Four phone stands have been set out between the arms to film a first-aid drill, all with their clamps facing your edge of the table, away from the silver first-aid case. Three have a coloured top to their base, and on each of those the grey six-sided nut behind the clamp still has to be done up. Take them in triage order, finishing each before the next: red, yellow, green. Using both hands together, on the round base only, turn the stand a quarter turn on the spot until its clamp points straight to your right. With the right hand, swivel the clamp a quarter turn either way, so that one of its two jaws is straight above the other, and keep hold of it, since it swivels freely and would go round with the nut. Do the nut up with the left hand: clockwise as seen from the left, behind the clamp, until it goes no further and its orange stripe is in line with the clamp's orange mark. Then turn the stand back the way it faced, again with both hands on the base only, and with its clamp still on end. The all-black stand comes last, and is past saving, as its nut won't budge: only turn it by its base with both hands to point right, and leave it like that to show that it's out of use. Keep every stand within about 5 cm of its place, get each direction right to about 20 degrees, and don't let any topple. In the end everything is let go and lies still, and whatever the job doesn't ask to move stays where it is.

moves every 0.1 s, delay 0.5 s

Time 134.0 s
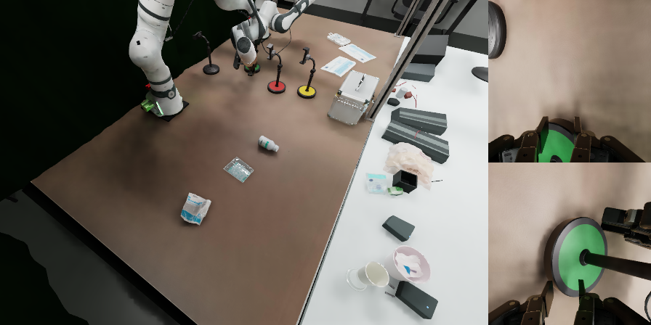C555 R518682566521572566522431569033e452544488 L504683589460582459555557561033e613588684

R496505516504499503500 L504500481498497500500
R496505516504499503500 L504500481498497500500
R496505516504499503500 L504500481498497500500
R497504512504499503500 L503500486498498500500
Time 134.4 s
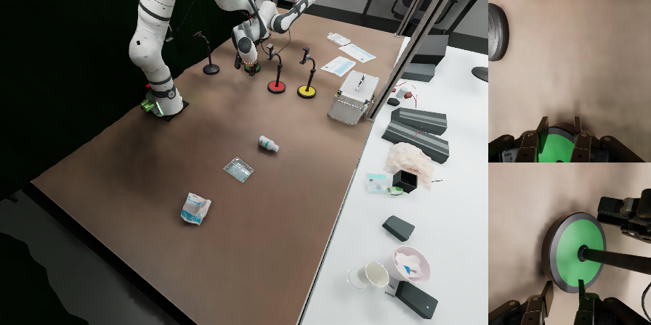C555 R519682566521572566522431569033e453544488 L502683589460582459555558561033e613589683

R498503508504499503500 L501500491498498500500
R499502502504499503500 L499500498498498500500
R501501497504499503500 L497499504498498500500
R503497492504499503500 L495496509498497500500
R505493487503499503500 L493492514
R502492487505498502500 L494487515503493502500
R497492490507498502500 L497482512507489503500
R492490490509496501500 L500475512513482506500
R488489489511495500500 L502471513518477508500
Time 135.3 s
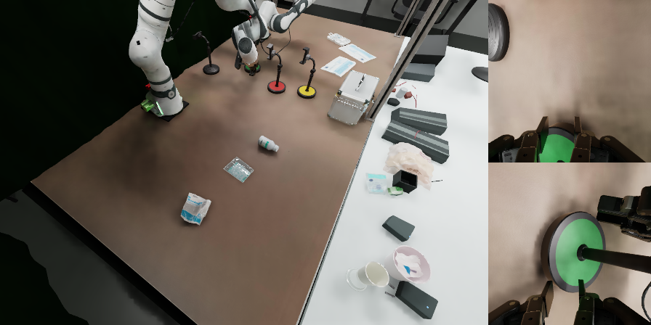C555 R520682566521572566522430568033e453544487 L502682589460581457555559560033e613589683

R486487487512493499500 L505468515520473510500e498479521
R486485486513493498500 L507468516521472510500e497478523
R486483485513493498500 L510470515521471511500
R485482485513492498500 L512471514521471511500
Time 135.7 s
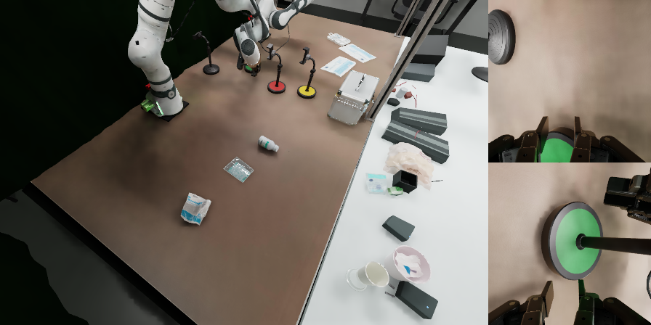C555 R523681563520569569523428566033e453544484 L500679593461581457550558564033e613588687

R485480484513492498500 L514472511521471512500
R484479484513492498500 L515472509521471513500
R484477484513492498500 L517473506521472514500
R484476483513492498500 L517472504521472516500
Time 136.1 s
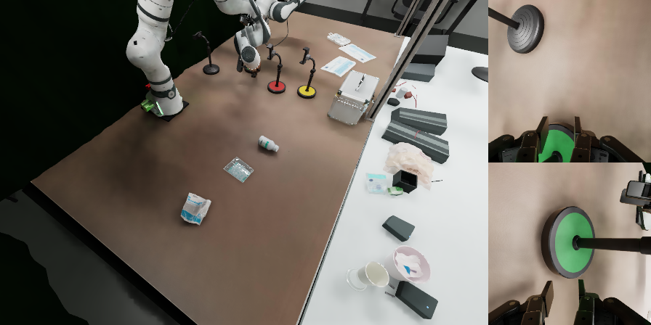C555 R522678561519561577519421558033e453543480 L501669595461584462526549583033e613585692

R484475483513492498500 L516472500521473517500
R484473482513492499500 L516471497520473518500
R484472482513492499500 L516470491520473519500
R484471482513492499500 L516470488520474520500
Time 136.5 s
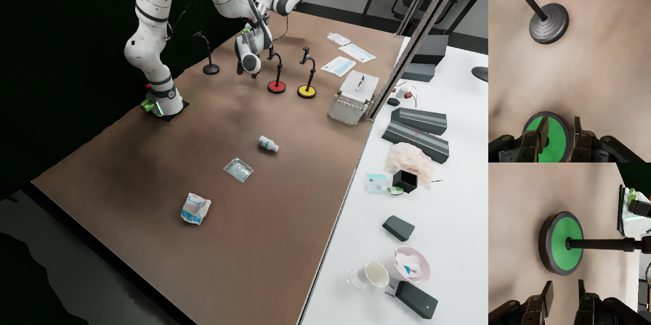C555 R521673558516551585514414549033e452542475 L504660597460586468495532594033e612581700

R484470483513493499500 L515470485521475521500
R484469483513493499500 L515470483521475521500
R484469484513493499500 L513470479522476522500e504514497
R484468485513492499500 L512471477522476522500e503511492
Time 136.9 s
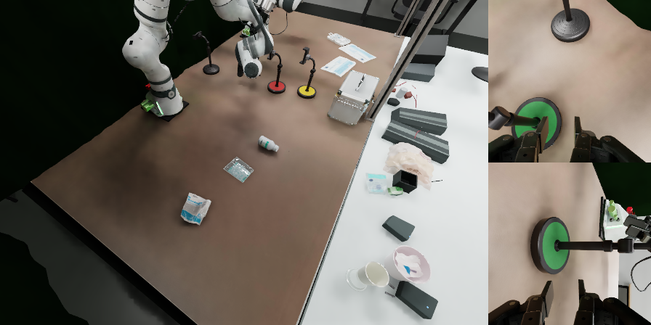C555 R519667554512540591509408539033e451541470 L510653597456586474466511593033e612581707

R485468487513492499500 L510473474523477521500
R486467489513492499500 L508474470524478521500
R488467492513493499500 L503475465524479521500
R489466495513493499500 L500476461524479522500
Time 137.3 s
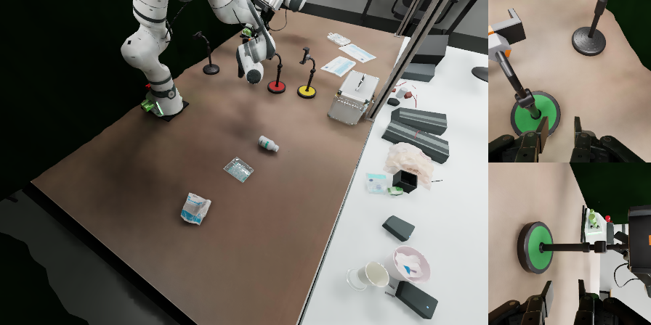C555 R519659550508528596505404527033e450540466 L515645593447581477443486581033e612583710

R490470498512493499500 L496480461522482520500
R490473499511493499500 L494485462520484519500e503508463
R490479500509493500500 L493490468516488516500e502508468
R491484500507494500500 L494493472513490514500
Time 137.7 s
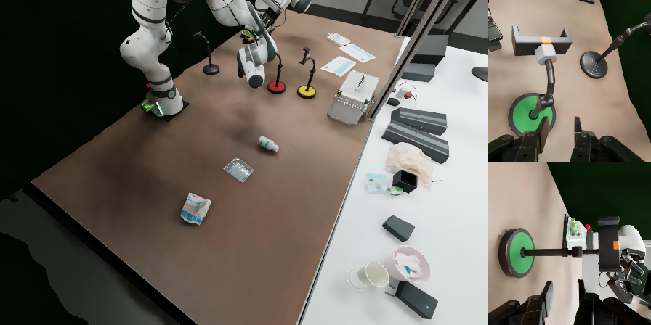C555 R517650547503515599502401515033e449540463 L519638586437574479431459560033e612584708

R492490499505495500500 L496496480508493510500
R493494498504496501500 L498497486505495508500
R493496497503497501500 L499498490503497506500
R493498497503497501500 L499498492502498506500
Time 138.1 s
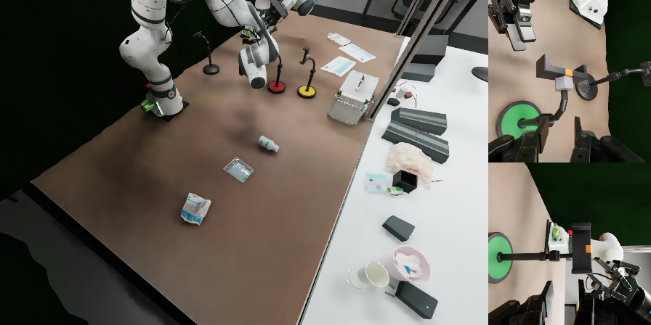C555 R516642548499505600500400505033e449540461 L519633577429568480431438537033e613584700

R493498497503497501500 L499498492502498505500
R493498497503497501500 L499498493502498505500
R494499497502497501500 L498498493501499504500
R496500497 L498499495500499503500
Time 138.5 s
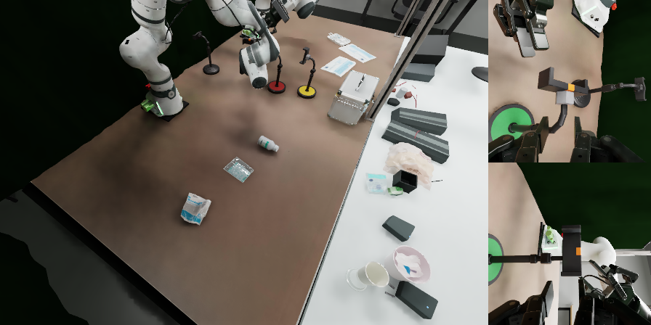C555 R516639548498502600499400502033e449540461 L518632573426565481433432528033e613584695

L498499497
hold
hold
R501499502
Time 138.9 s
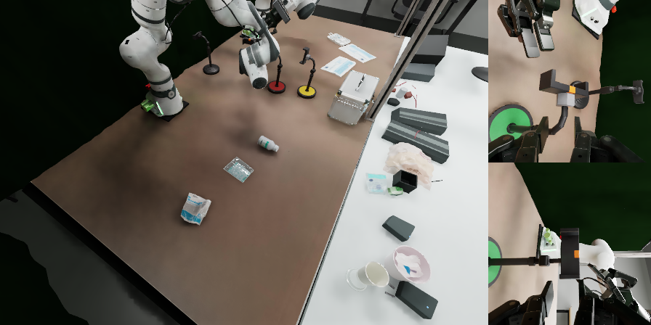C555 R515638548496501600499400501033e449540461 L518632572425563481434430526033e613584695

hold
hold
hold
hold
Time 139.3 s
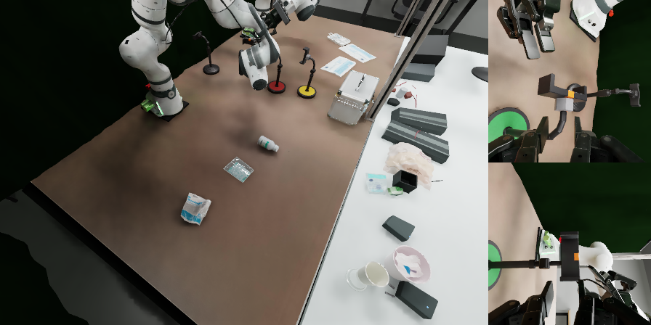C555 R514638547495499600500400499033e450541460 L517631570423561481436428526033e613586694

hold
hold
hold
hold
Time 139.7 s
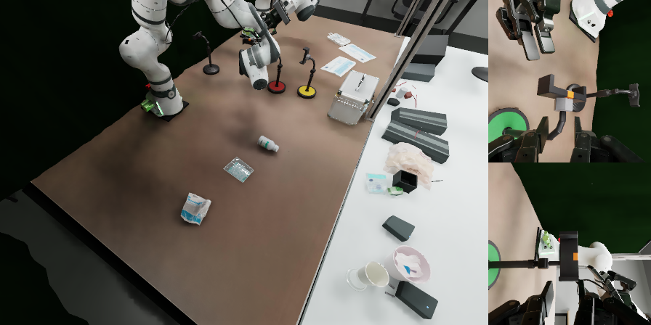C555 R514638547494499600499400499033e450541460 L517631570423561481436428526033e613586694

hold
hold
hold
hold
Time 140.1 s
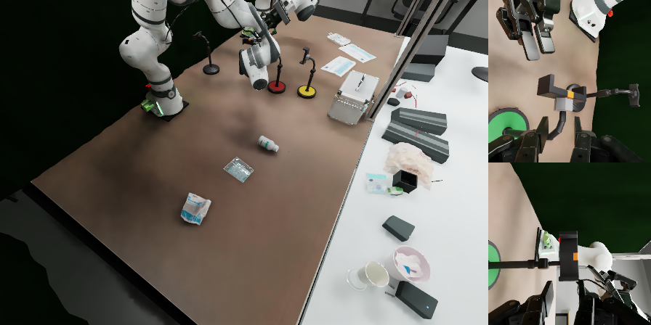C555 R514638547494499600500400499033e450541460 L517631570423561481436428526033e613586694

R499501509500501500516
R498501517500502501516
R498501525500502501513
R498502530500503502500
R498503529
R499504526
R500505519
R501505514
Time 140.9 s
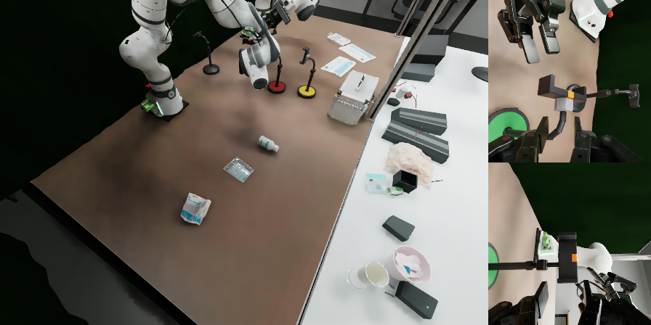C555 R514637549494499600500400499047e450541460 L518631570423561481436428526033e613586694

R502505509
R502504505
R503504504
R503504503
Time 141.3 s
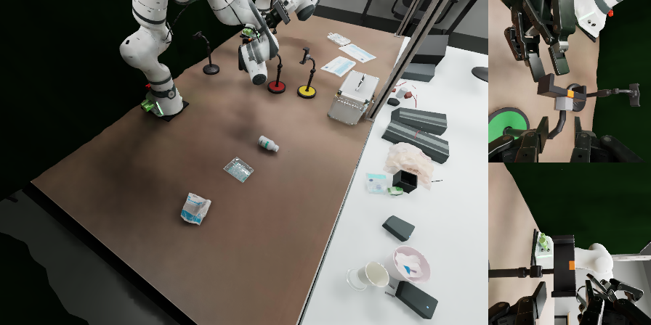C555 R513637557494498600501400498049e450541463 L518631571424562481436428526033e613586694

R502504503
R502504503
R501504503
R500503502
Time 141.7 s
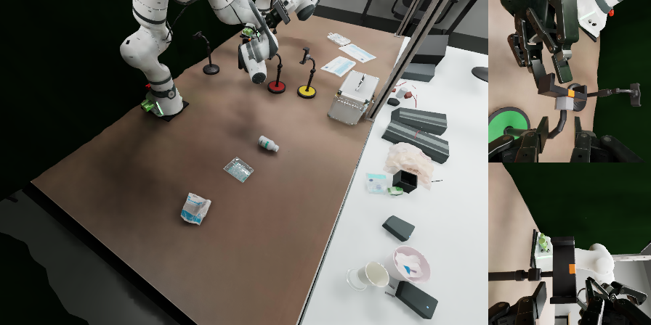C555 R512637559494498600501400499049e450541464 L518631571424562481435428526033e613586694

R499502501
hold
hold
R500500499500500499460
R500500499500500499460
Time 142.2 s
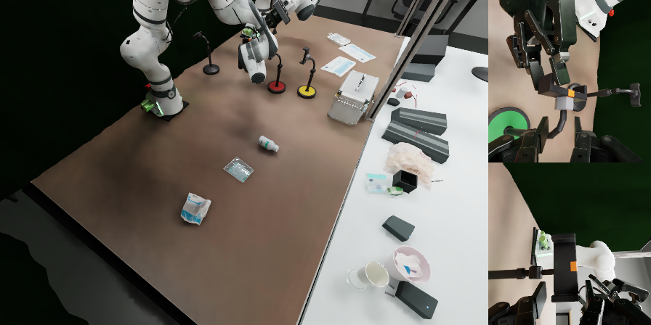C555 R513638560496499600503400499049e451541464 L518631571424562481435428526033e613586694

R500500499500500499460
R500500499500500499465
R500500499500500500470
R500500499500500500470
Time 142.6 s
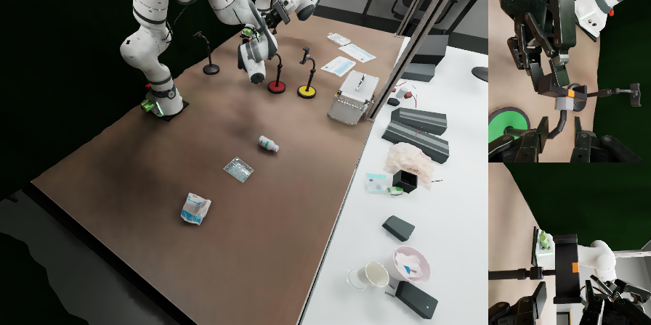C555 R513638560497499600502400499047e451541464 L518631571424562481435428526033e613586694

R500500499500500500470
hold
hold
hold
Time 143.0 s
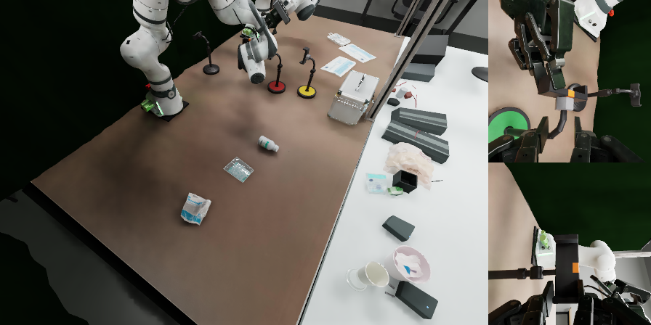C555 R513638560497499600502400499031e451541464 L518631571424562481435428526033e613586694

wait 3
R500499499497499494490
R500497499495499489490
R499495500491500480490
R498494500487500473490
R496493501484500468490
R495492502482500466490
R494492503482500466490
R493493502482501466490
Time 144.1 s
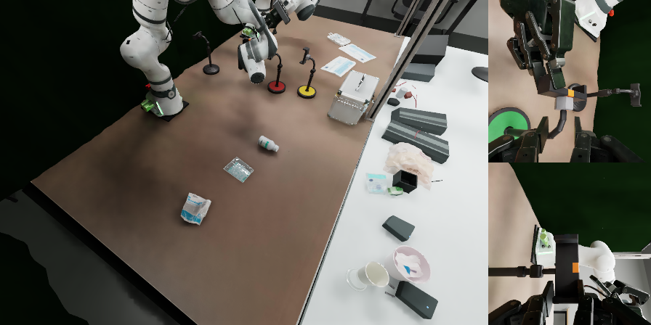C555 R513638560497500600496400500031e450540465 L518631571424562481435428526033e613586694

R492493501483501466490
R492494500483502466490
R491494500483502466490
R490495501483502466490
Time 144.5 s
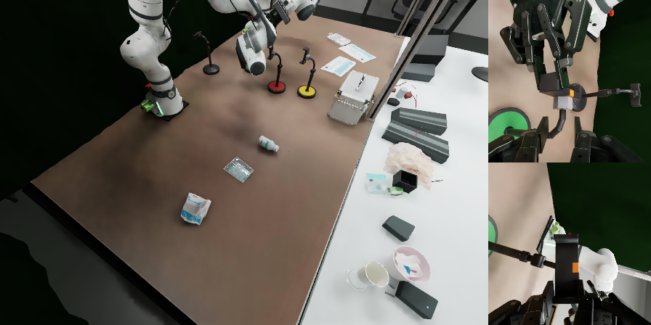C555 R514636560498512599467406511031e442535468 L518631571424562481435428526033e613586694

R489496500482501466490
R489496500482501467490
R488497500482501467490
R488498500483502467490
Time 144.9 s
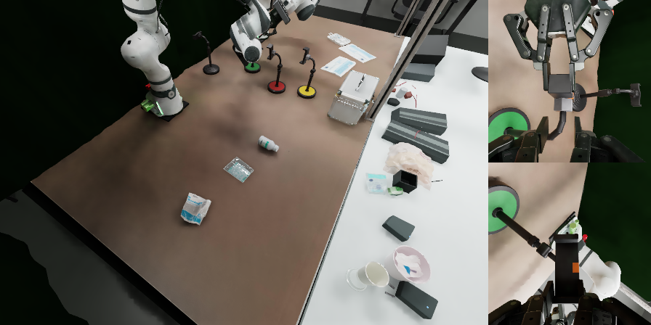C555 R513634561505526596437426523031e431528474 L518631571424562481435428526033e613586694

R488499499485502471490
R489500499486501474490
R491500498489501480490
R493500498491501485490
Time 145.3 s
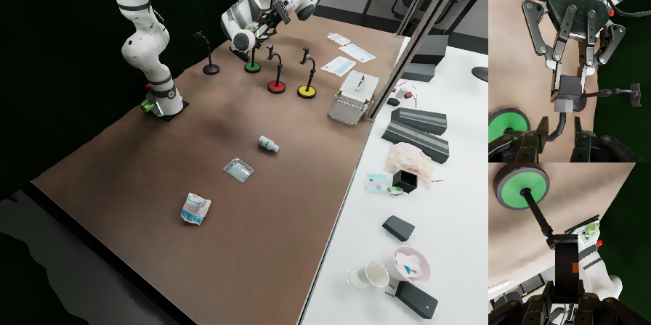C555 R511632562517536592416456533031e419524479 L518631571424562481435428526033e613586694

R494500498494501491490
R495500497496501496490
R496500497497500498490
R496500498
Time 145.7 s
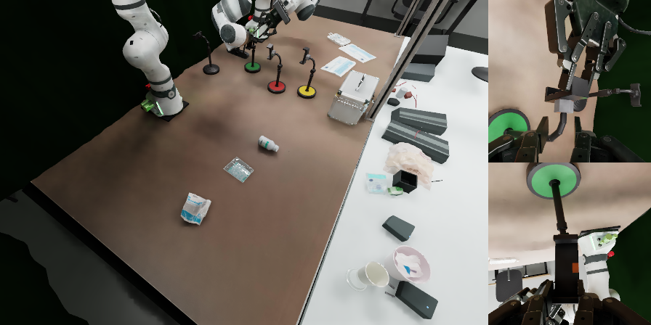C555 R509632563530541586408488538031e409522483 L518631571424562481435428526033e613586694

R497500498
R497500499
R497500499
R498500500
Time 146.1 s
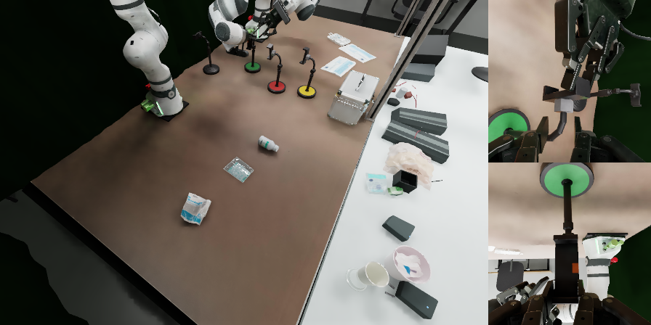C555 R508632563534541584408499538031e406522484 L518631571424562481435428526033e613586694

hold
hold
hold
hold
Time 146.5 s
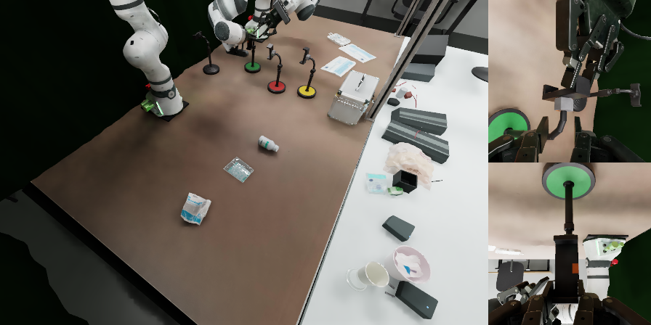C555 R508632563535542584408501538031e405522484 L518631571424562481435428526033e613586694

L493504498500500501516
L486509495500500501516
L479515493500501501513
L474518492
L475518492
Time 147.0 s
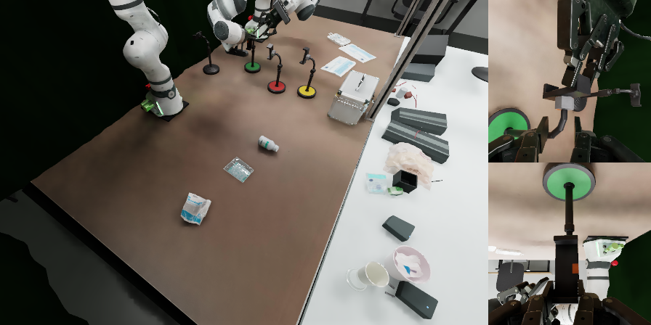C555 R507632562535543583408501538031e404522485 L518631571424562481435428526033e613586694

L478516492
L485512493
L490510494
L496506495502498499500
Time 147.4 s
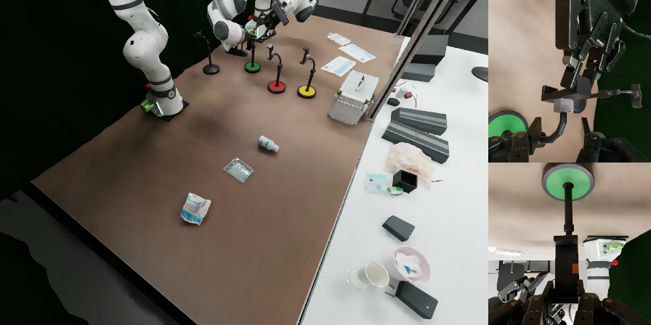C555 R507632562535543583408500538031e404522485 L515633570423561481436428527049e613586692

L499504496502498499500
L500503496502498499500
L500503496502498499500
L500503497502498499500
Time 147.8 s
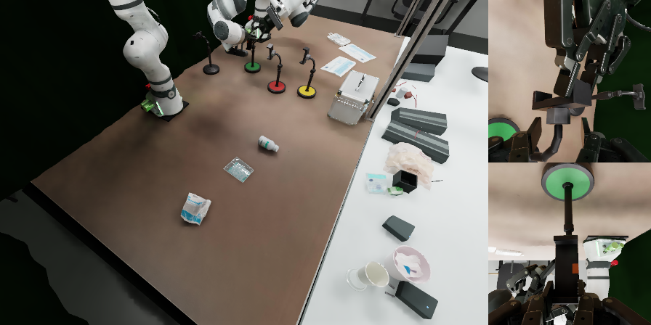C555 R507632562535543583408500538031e404522485 L508638569422560482437428529049e613587687

L500503497502498499500
L500503497502498499500
L500503497
L500502498
L501502498
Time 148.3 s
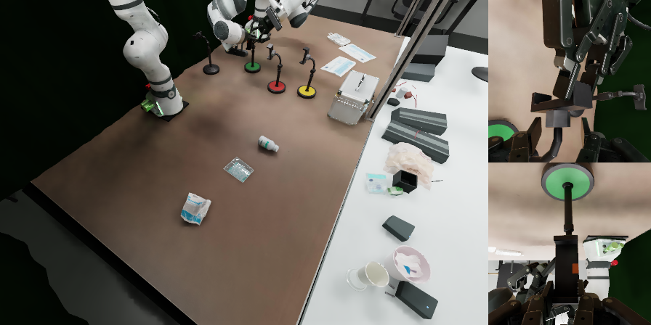C555 R507632563535543583408500538031e404522485 L508638568422560481437428529049e613587686

L502501499
L502501499
L502501500
hold
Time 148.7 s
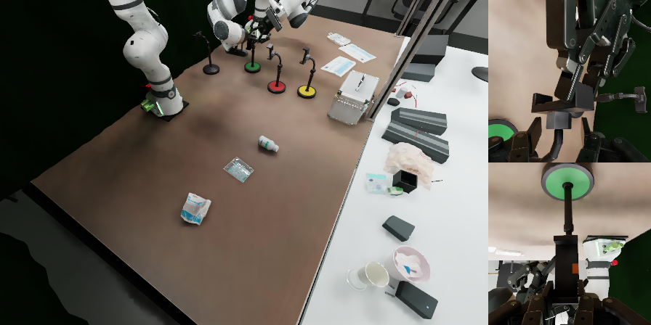C555 R507632563535543583408500538031e404522485 L507639568423560481437427527049e613587686

hold
L500500501500500499460
L500500501500500500460
L499499501500500500460
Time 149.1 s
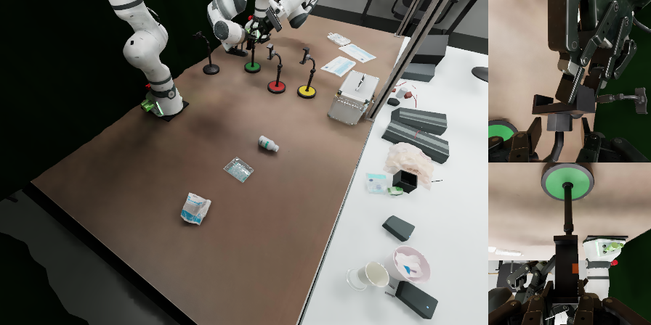C555 R507632563535543583408500538031e404522485 L507639567423561481436427526049e613587685

L499499501500500500464
L499500501500500500472
L499500501500500500472
L499500501500500500472
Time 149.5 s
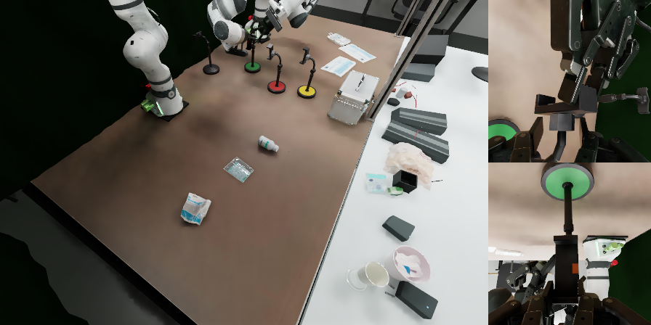C555 R507632563535543583408500538031e404522485 L508639567424562481436428526041e612586685

hold
hold
hold
hold
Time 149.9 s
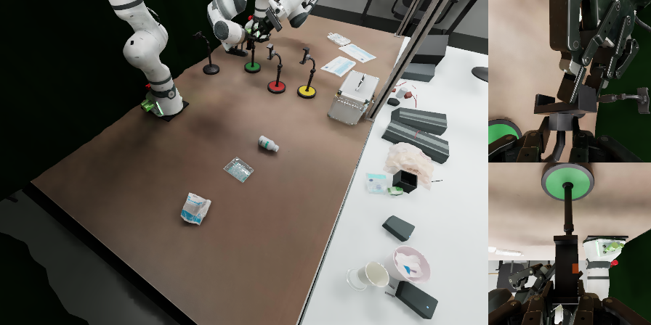C555 R507632563535543583408500538031e404522485 L508639567424562481435428526028e612585685

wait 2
L499500501499500496490
L500500501497500492490
L500500500494500484490
L500500500491500478490
L500500500490500474490
L500500500489500472490
L500500500489500471490
L500500500489499471490
L500500500489499471490
L500499499489499472490
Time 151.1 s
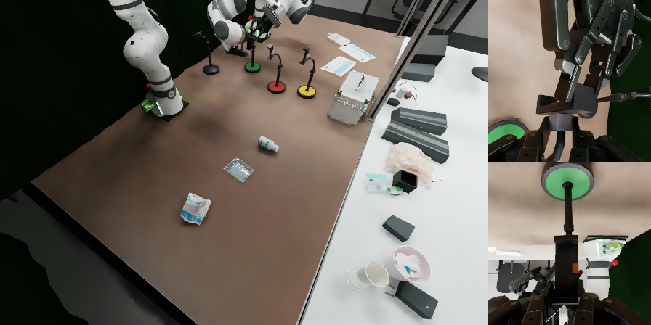C555 R507632563535543583408500538031e405522485 L508639567432570477427439530028e610579685

L500499499489499472490
L500499499489499472490e432432500
L500499499488499472490e428437502
L500498499488499473490
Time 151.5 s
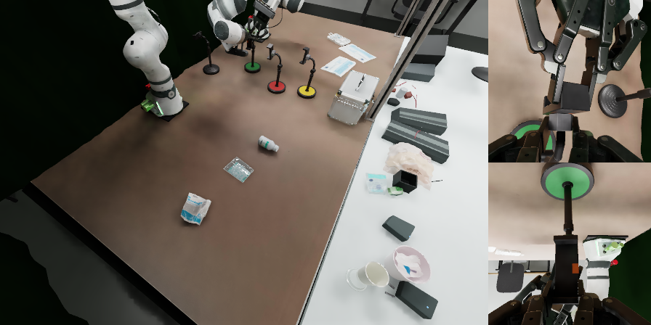C555 R507632563535543583408500538031e405522485 L508639567453582469414464536028e602561684

L499498499488499473490
L499498499488499474490
L499498499488500474490
L499498499488500474490
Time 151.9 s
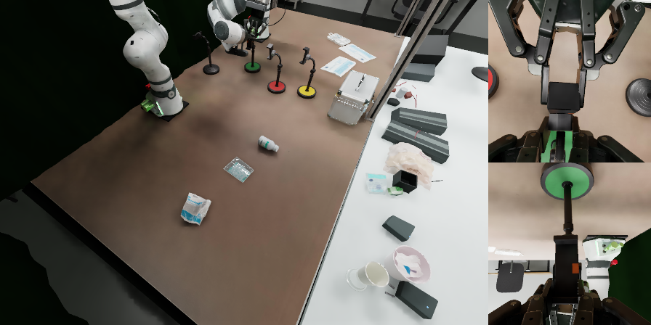C555 R507632563535543584408500538031e405522485 L509640567477589460408493538028e588544683

L499498499488499473490
L498498499488499473490
L498498499488499474490
L498498499489500474490
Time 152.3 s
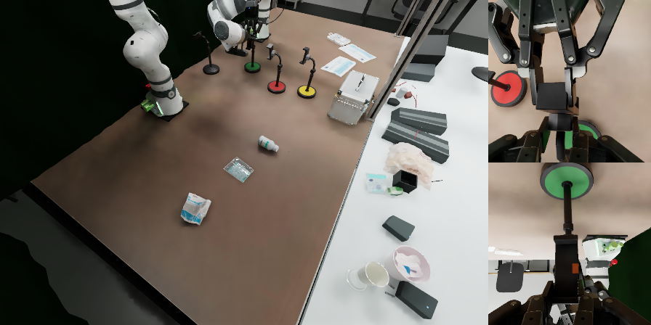C555 R507632563535543584408500538031e405522485 L509640567501587450410523537028e570531683

L497498500489500474490
L497498500488500474490
L497498500488500473490
L497498500488500473490
